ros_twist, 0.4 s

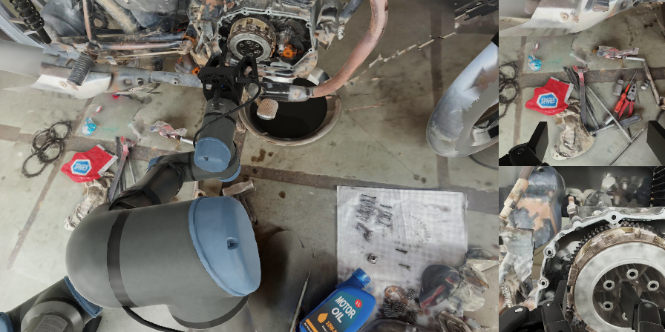R 772 -138 413, 100 10 0, 10 -100 0, 50. L 372 282 528, 50 4 -86, 1 -100 -4, 88. Camera 249 -377 971, 36 21 -91, 25 -96 -12

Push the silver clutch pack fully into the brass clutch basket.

right_twist: {linear: {x: -0.032, y: -0.015, z: -0.001}, angular: {x: 0.00, y: 0.00, z: -0.02}}
right_gripper: {position: 0.088}
left_twist: {linear: {x: 0.000, y: 0.000, z: 0.000}, angular: {x: 0.00, y: 0.00, z: 0.00}}
left_gripper: {position: 0.088}
